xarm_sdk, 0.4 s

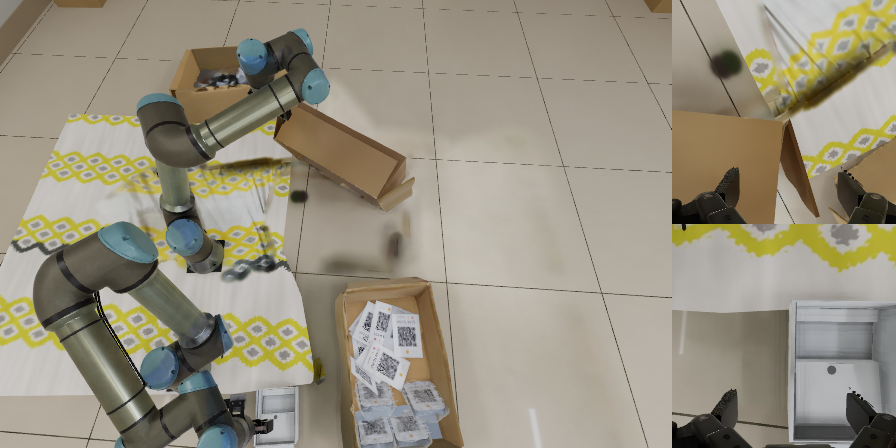R 255 -372 129, 0 0 -100, 100 2 0, 88. L 332 579 397, -2 28 -96, -87 47 15, 79. Camera 513 -247 1218, 2 43 -90, 100 -5 0
right.set_servo_cartesian([255.1, -371.6, 129.1, -180.0, -0.2, 91.4])
right.set_gripper_position(850)
left.set_servo_cartesian([331.8, 579.1, 396.9, 170.8, 13.9, -120.9])
left.set_gripper_position(771)

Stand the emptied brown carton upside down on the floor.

right.set_servo_cartesian([255.1, -371.6, 129.2, -180.0, -0.3, 91.4])
left.set_servo_cartesian([308.5, 693.2, 376.9, 188.0, 7.6, -98.4])
left.set_gripper_position(774)
